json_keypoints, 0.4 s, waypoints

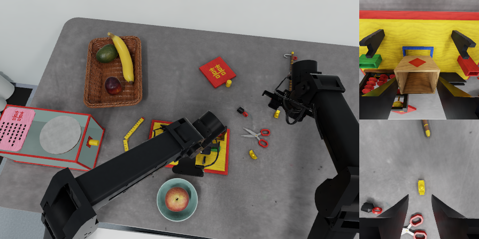R 505 -300 69, 25 -9 -97, -39 -92 -2, 35. L 363 -2 70, 34 0 -94, 1 100 0, 55. Camera 144 5 765, 38 4 -92, 11 -99 0
{"right": {"points": [475.1, -289.8, 185.0, 515.4, -274.8, 69.6, 494.0, -325.5, 68.7]}, "left": {"points": [322.8, -2.2, 182.9, 363.5, 35.0, 69.9, 362.9, -39.8, 69.9]}}

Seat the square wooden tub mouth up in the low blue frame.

{"right": {"points": [474.6, -292.5, 181.4, 514.1, -279.6, 65.6, 492.6, -328.9, 65.3]}, "left": {"points": [322.8, -2.3, 183.4, 363.4, 29.7, 70.5, 363.0, -34.1, 70.3]}}
